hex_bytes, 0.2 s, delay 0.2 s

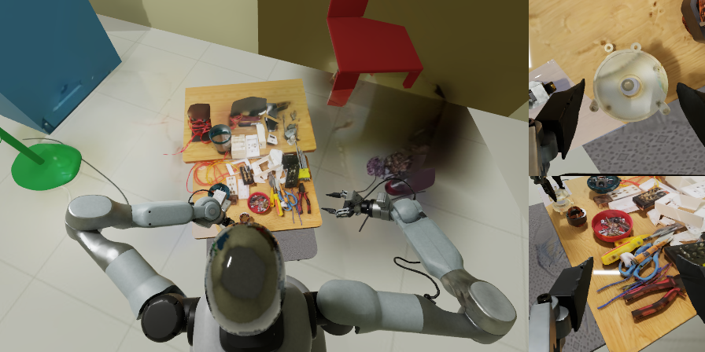R 257 1026 424, -82 47 33, 37 1 93, 62. L -174 1196 393, 7 98 16, 92 0 -40, 70. Camera 1247, 1 88 47, 100 -1 0

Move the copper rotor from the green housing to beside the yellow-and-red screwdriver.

8008008008008008005358437E06D77E080081A3E0
